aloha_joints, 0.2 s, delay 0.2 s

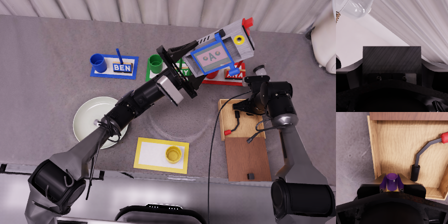R joints 1 117 -97 -6 66 -2, 445 -318 47, 16 -12 -98, -6 99 -13, 21. L joints -30 125 -99 36 -51 12, 477 -95 304, 47 -79 40, 41 60 69, 70. Camera 152 -26 762, 35 1 -94, 5 -100 1
[-0.523, 2.178, -1.736, 0.625, -0.894, 0.207, 0.82, 0.015, 2.039, -1.700, -0.098, 1.161, -0.039, 0.25]

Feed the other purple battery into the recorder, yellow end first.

[-0.523, 2.178, -1.736, 0.625, -0.894, 0.207, 0.34, 0.018, 2.011, -1.729, -0.102, 1.195, -0.047, 0.00]
